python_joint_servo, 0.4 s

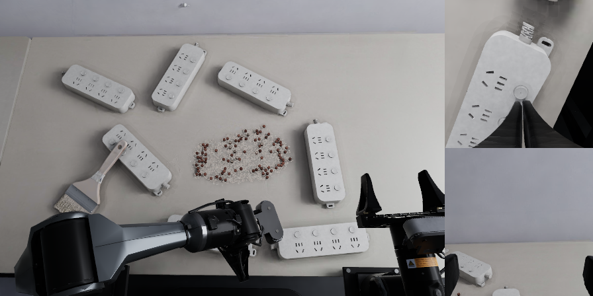R joints 3 1 -1 12 6 -7, 188 -285 250, 100 8 -1, 8 -99 -9, 100. L joints -72 106 -62 0 51 -1, 95 6 77, 0 0 -100, -95 -30 0, 0. Camera 3 2 875, 36 3 -93, 1 -100 -3
right.servo_j([0.052, 0.025, -0.023, 0.217, 0.102, -0.131])
right.gripper.move(0.100)
left.servo_j([-1.257, 1.845, -1.080, -0.008, 0.891, -0.011])
left.gripper.move(0.000)

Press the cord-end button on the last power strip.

left.servo_j([-1.252, 1.796, -1.018, -0.011, 0.851, -0.011])
